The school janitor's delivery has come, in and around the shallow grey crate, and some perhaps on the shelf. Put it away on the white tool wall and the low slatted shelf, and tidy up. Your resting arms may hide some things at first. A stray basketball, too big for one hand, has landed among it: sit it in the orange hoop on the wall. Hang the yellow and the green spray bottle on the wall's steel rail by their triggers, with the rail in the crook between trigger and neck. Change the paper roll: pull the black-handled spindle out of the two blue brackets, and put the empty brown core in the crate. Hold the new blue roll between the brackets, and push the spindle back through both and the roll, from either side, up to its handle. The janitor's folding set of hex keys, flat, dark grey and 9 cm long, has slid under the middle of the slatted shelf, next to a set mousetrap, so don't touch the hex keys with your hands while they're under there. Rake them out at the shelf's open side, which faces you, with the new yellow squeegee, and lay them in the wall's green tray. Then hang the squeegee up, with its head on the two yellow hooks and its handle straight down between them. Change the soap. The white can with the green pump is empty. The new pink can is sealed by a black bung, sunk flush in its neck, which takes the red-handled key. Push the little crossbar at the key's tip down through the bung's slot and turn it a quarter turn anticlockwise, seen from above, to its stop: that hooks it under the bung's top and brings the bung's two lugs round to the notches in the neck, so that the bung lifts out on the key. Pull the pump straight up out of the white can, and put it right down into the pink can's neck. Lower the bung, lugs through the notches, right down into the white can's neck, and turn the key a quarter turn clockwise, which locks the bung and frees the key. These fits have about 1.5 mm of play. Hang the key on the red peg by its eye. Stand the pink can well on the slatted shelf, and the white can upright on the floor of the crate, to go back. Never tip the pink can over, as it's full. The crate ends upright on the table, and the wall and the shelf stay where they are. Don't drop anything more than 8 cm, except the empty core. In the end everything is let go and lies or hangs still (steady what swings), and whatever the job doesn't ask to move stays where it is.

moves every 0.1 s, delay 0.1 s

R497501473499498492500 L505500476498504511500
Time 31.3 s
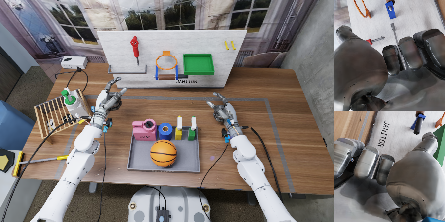C559 R548686377413498550457453423096e586657231 L449661379588488546462540584094e404653232

R494502446498497485500 L510501451496509522500
R490503431498495482500 L511503439496511528500
R484502430498494482500 L513506438496511529500
R485502432498493481495 L516511438497511528495
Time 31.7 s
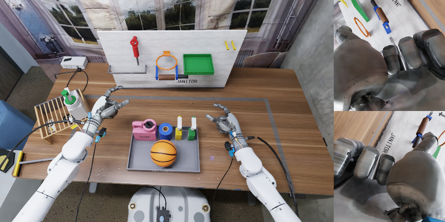C559 R547688357413519546450461422096e597653217 L453662361592516536461532586094e392645223

R483502432498493481495 L518514439498511527495
R481503433498492480500 L520520441498509526500
R478504433498490479500 L521523442499509525500
R475505440499489480500 L524529445500508523500
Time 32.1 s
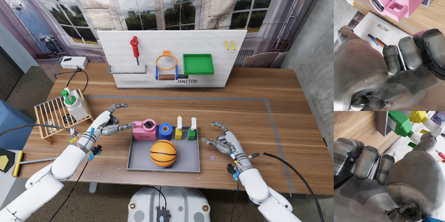C559 R541690331419546536448474418092e610639203 L459667339583551524462518591090e379628213

R472506446500489480500 L524534448500507521500e495486485
R472506458500490483495 L524540451500506517494e502503484
R471506468500490486495 L523542456501504513494
R469506482502491488500 L522548461501503511500
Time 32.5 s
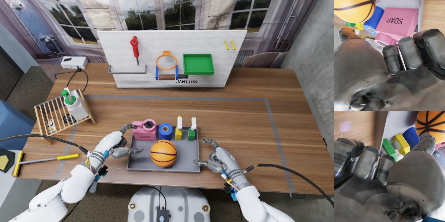C559 R529693310432570524457489411086e616630201 L467683318565574520467503594084e377623207

R467506491503491489500 L522552464500502510500
R462503498503491491500 L514531479499501505500
R460501501504491491500 L508510492
R474498502502494496500 L501499502e502504497
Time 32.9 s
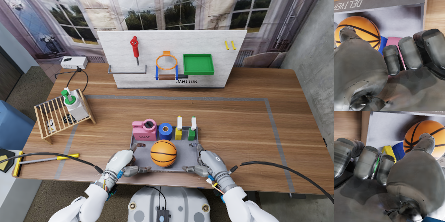C559 R516696309442579520467500405086e614635206 L473696309558579519469500595084e379628205

R490499500 Le502504496
hold
hold
hold
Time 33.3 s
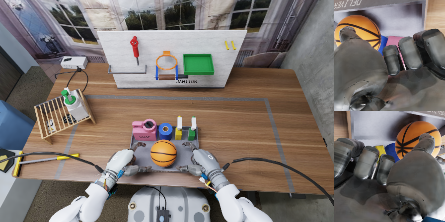C559 R513695309441579518469499405086e612638208 L473696309558579519469500595084e380630205

hold
R493508501 L508507501
R485516503 L516514502
R483520502 L519518503
R486520503 L517518505
R493512502 L510511504
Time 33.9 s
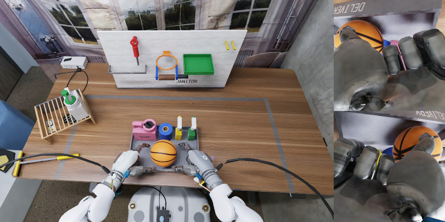C559 R508701310441579519469500405086e608643209 L478701310558579519469500595084e383635205

R497504500 L504503501
R500500501501500499468 L501500501501500500470
R500500501501500500468 L501500500501500500470
R499500500500501500492 L501500500500500499492
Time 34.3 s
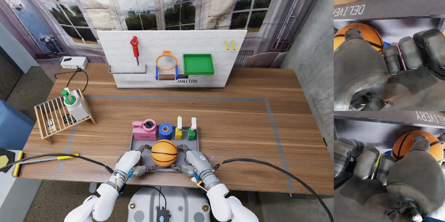C559 R507703311442579519469500405058e606645210 L479703311558579520469500595058e385638206

R498499499 L503499499
R498499499
hold
hold
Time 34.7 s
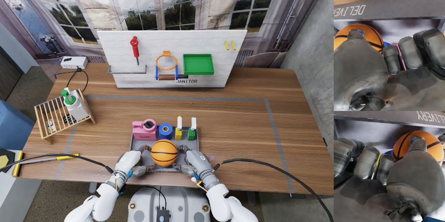C559 R507703311442579519469500405052e606646210 L479703311559579519469500595052e385638206

R500490500 L500490500
R500480500 L500480500
R499473501 L500474500
R499473501 L500474500
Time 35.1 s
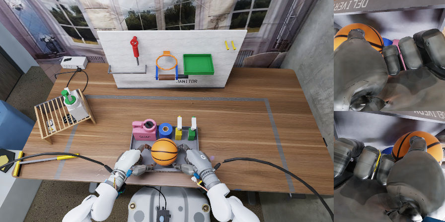C559 R507697311442579519469500405052e607645210 L480697311559578519468500595052e384637206

R500483500 L500484499
R500493500 L500494500
hold
hold
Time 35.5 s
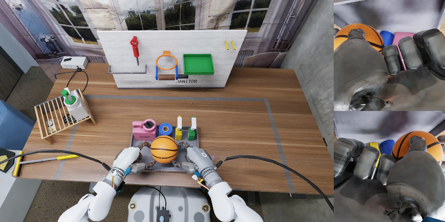C559 R507693311442579519469500405052e608643211 L480693311559578520469500595052e382634206

hold
R500476503 L499477502
R500453505 L499453505
R499437516 L500438515
R500438522 L501440520
R501442530 L501442529
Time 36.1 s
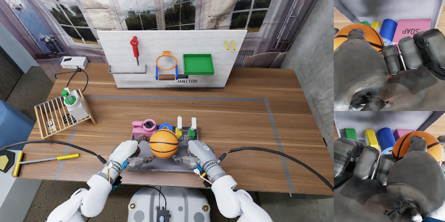C559 R507675314442580517469498405052e609641217 L480675314559579517469502595052e380631211

R501444536 L502443536
R502447541 L503445542503500500500
R502449543 L503446544503500500500
R503452545 L503448546
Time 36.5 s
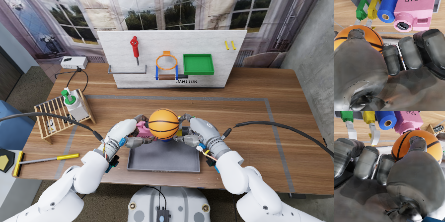C559 R508655328442579518469499405052e607639233 L480657328558580518469502595052e382631225

R503455546 L504450546
R503458549 L504453549
R503461550 L504456550
R503469551 L503463551
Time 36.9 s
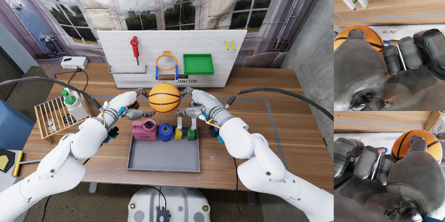C559 R509639346442579519469499405052e604634249 L481641346558579518469501595052e386629243

R502474551 L502469551
R501483550 L502478550
R501488550 L502483550
R501495550 L502490550
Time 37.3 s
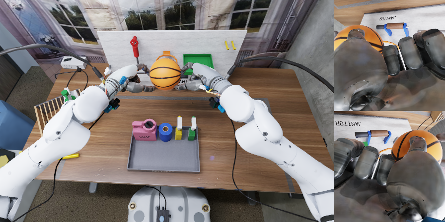C559 R509631366442579519469500405052e599627262 L481632366558579519469500595052e392625258

R501499551 L501494550
R501502550 L501498549
R501503550 L501500549
R502504542 L502501541
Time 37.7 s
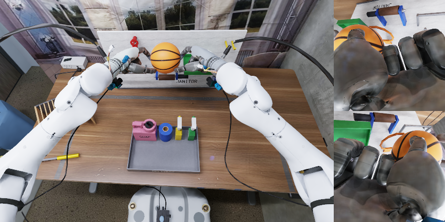C559 R509631383442579519469500405052e593623270 L481632383558579519469500595052e398622267

R502505534 L502502533
R502511522 L502508521
R501516514 L502513513
R501519506 L502517505
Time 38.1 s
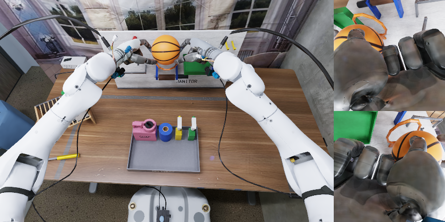C559 R509634395442579519469500405052e588621275 L481635395558579519469500595052e403620273

R501520502 L502518501
R500513500 L502513500
R500505501 L502506500
hold
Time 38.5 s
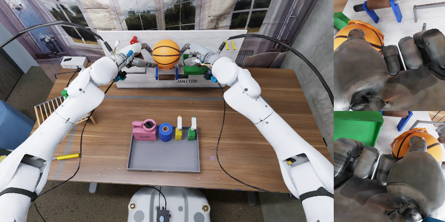C559 R509639395442579519469500405052e587623274 L482639396558579519469500595052e404622273

hold
R500499501500500500530 L501500500500500500530
R500499500500500500530 L501500500500500500530
R499500500500500500513 L501501500500500500514
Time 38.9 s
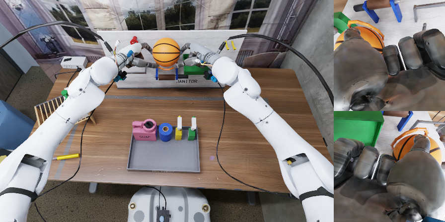C559 R509639396442579519469500405079e587623274 L482639396558579519469500595079e404622273

hold
hold
hold
hold
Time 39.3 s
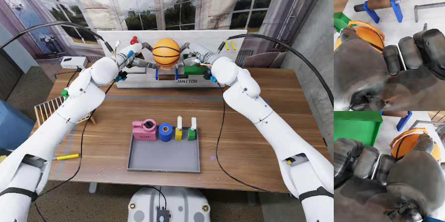C559 R509639396442579519469500405081e588623274 L482639396558579519469500595081e404622272

R509497494 L492497493
R517494487 L484494487
R519495473 L481495476
R514497462 L483496467
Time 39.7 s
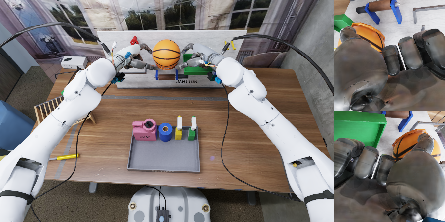C559 R513637392442579519468500405081e591623271 L479638392559579519469500595081e401622269

R511500455500499502500 L486498461
R512500454500499503500 L485498460
R515508460499500509500 L483500472501499499500
R516514465498500516500 L483501483501498498500
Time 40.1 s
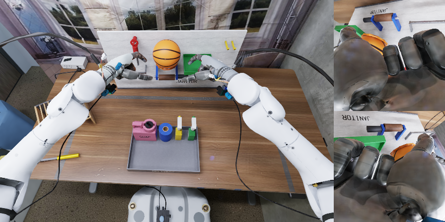C559 R519637373437575519469498405081e603628256 L474637376560578519469500595081e391624258

R523513471497499516494 L475504492502497496488
R528506475498499513494 L467505498503497494488
R536491478500497509494 L449510502503495491478
R541485477501495507500 L436513503504493488483
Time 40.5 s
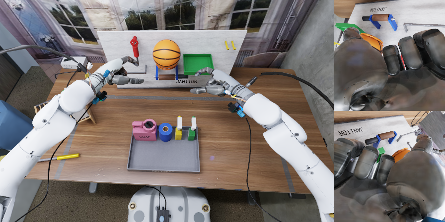C559 R527640361422561513475489404075e610632240 L463637374567571524467499594060e386626247

R540484483503495502495 L428516502505492487492
R535489487503495498500 L428518501504492487500
R526499489503495497500 L454514501502494493500
R521507490503496496500 L481508501500497499500
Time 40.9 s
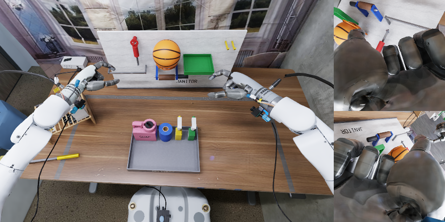C559 R539634355421560509483493402069e615628231 L441642376574558534459500591051e383629237

R514522489501497495495 L498499500
R510529490501497495495 L498497500
R503546487501496496500 L498497500
R499560486501496496500 L498498501
